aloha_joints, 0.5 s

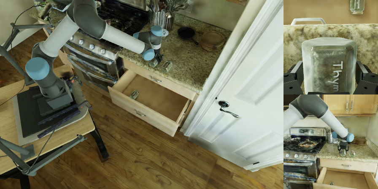R joints -194 -38 77 -129 -90 137, 749 -44 35, -1 0 -100, -49 87 0, 62. Camera 230 -829 1017, 24 48 -84, 88 -47 -1
[-3.378, -0.660, 1.341, -2.246, -1.571, 2.390, 0.73]

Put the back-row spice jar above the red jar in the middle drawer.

[-3.433, -0.817, 1.508, -2.260, -1.571, 2.336, 0.26]
